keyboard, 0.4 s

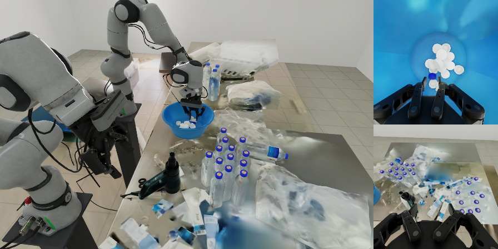R -159 419 398, 48 88 -7, -13 -1 -99, 90. L 41 767 1110, -2 100 0, -97 -2 26, 38. Camera 816, 0 59 81, 100 0 0

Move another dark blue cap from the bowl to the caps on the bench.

L> f11
